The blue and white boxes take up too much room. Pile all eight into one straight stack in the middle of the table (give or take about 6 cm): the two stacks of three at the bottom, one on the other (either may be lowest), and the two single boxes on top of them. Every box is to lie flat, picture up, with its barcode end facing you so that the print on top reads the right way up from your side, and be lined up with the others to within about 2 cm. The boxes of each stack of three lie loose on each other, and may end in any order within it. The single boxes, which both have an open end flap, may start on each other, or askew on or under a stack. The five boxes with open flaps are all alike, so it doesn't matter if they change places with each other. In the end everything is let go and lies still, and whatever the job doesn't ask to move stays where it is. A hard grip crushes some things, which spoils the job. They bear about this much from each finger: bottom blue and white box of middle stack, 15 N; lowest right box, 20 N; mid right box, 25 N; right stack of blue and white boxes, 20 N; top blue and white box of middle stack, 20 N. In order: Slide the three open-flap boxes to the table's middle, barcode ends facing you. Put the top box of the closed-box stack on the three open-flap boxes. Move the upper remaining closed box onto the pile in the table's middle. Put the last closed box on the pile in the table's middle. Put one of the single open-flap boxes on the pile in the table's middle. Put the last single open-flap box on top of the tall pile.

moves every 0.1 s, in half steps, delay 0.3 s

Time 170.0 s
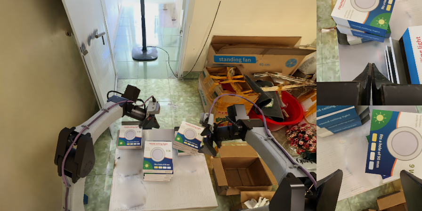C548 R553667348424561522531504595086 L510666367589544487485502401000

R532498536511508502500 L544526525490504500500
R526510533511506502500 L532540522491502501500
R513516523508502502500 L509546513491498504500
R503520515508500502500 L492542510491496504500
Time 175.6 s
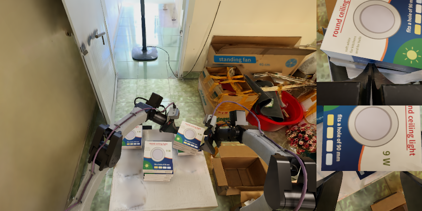C548 R558682359425557532541502591086 L532685371589539474475494403000

R468406510516488509500 L538384457507516483500
R468410510518488509500 L540390455507516483500
R469424507518488509500 L540408453505518482500
R467438506516488509500 L539414451505518482500
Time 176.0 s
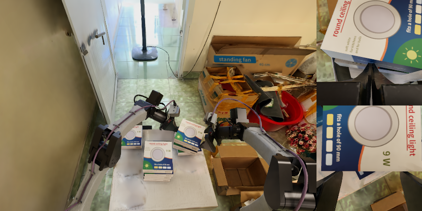C548 R558678360425557532541502591086 L532680372589539476476495403000

R467444506516488509500 L539422451505518482500
R467448506514488510500 L539426451505518482500
R467448506514488510500 L539426451505518482500
R467448506514488510500 L539426451505518482500
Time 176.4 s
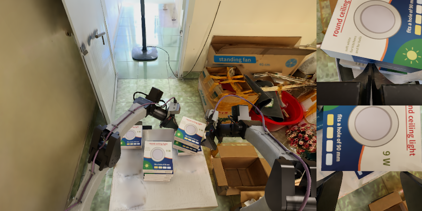C548 R558675360425557533541500591086 L532677372589539476476496403000

R467448506514488510500 L539426451505518482500
R467448506514488510500 L539426451505518482500
R469450504514488510500 L537428452505518482500
R470454506514488510500 L537428452505518482500
R470456506513488508500 L537428452505518482500
R470456506513488508500 L537428452505518482500
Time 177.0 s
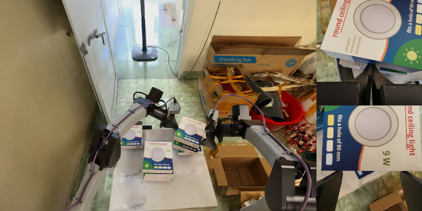C548 R558674360425557533541500591086 L532677372589539476476496403000

R470458506514488510500 L537428452505518482500
R470460506514490510500 L537428452505518482500
R470460506514490510500 L539428454505518482500
R470460506514488510500 L539428454505518482500
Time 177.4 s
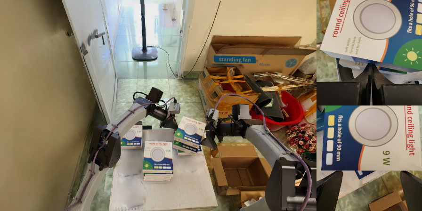C548 R558673360425557533541500591086 L532677372589539476476495403000

R470462506513488508500 L539428454505518482500
R470464506513488508500 L539432454505518482500
R470464506513488508500 L539432454505518482500
R470464506513488508500 L539432454505518482500
